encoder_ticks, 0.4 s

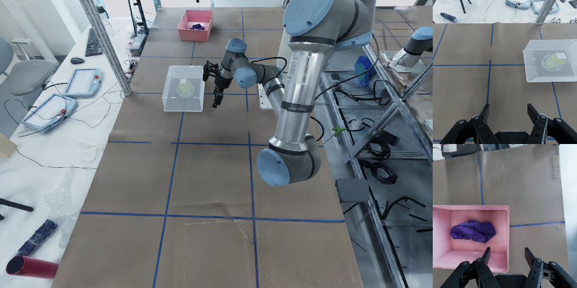R joints 97 -76 62 -83 138 -3, 572 -927 177, 1 7 -100, -11 -99 -7, 82. L joints -33 -102 -132 -85 -96 -67, 400 286 228, 31 0 -95, -1 -100 0, 88. Camera 350 1093 1018, 3 -57 -82, -100 -3 -2
3154,1184,2754,1109,3613,2012,82,1670,893,543,1081,959,1284,88

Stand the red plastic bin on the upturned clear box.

3126,1183,2704,1190,3615,2052,60,1670,893,543,1082,959,1284,88
